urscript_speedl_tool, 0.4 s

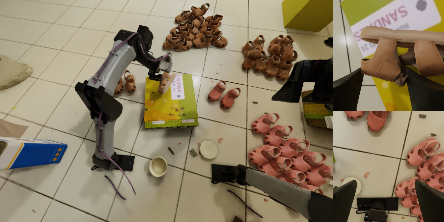R 377 302 152, 6 87 49, 100 -2 -8, 87. L -36 470 384, 69 72 -7, -36 26 -89, 63. Camera 612, -4 94 34, 100 4 0

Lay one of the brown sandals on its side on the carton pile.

speedl(in_tool([0.000, 0.000, 0.000, 0.00, 0.00, 0.00]), a=5) # right
rq_move(0) # right
speedl(in_tool([-0.035, 0.000, 0.003, 0.02, -0.01, -0.04]), a=5) # left
rq_move(91) # left
